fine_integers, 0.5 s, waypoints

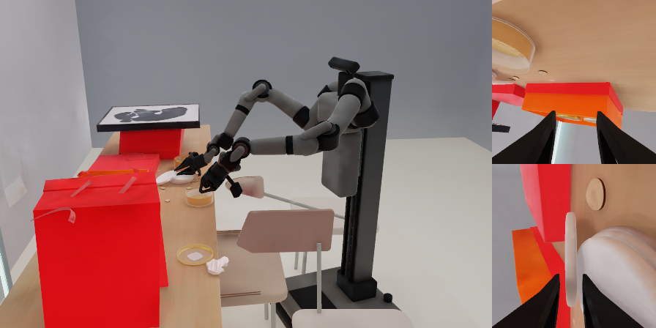R 611 -325 46, 89 -21 -40, -39 9 -92, 19. L 599 94 132, 44 -51 -74, 62 77 -16, 35. Camera 992 1643 804, -32 -88 -34, -94 34 0
61070,-32499,4555,-13515,17046,-11208,1923,59946,9416,13194,7523,23553,-4969,3469

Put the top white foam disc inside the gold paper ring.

61941,-32111,4685,-13506,17026,-11203,297,59949,9422,13165,7520,23559,-4961,3618
